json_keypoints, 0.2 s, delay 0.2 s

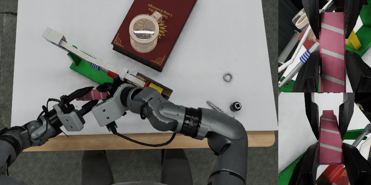R 273 78 155, 23 66 -71, 75 35 57, 31. L 277 104 135, 55 -81 -21, -74 -35 -57, 31. Camera 125 -11 952, 18 -1 -98, -4 -100 0
{"right": {"points": [245.7, -2.2, 240.3, 254.4, 68.7, 140.6, 292.5, 86.4, 169.6]}, "left": {"points": [210.8, 201.2, 159.6, 257.8, 94.9, 120.2, 295.5, 113.0, 149.3]}}

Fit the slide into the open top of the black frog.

{"right": {"points": [246.5, -1.9, 241.1, 267.3, 74.3, 150.1, 282.2, 81.2, 161.5]}, "left": {"points": [210.6, 200.9, 159.4, 253.4, 92.8, 116.8, 299.0, 114.5, 152.0]}}
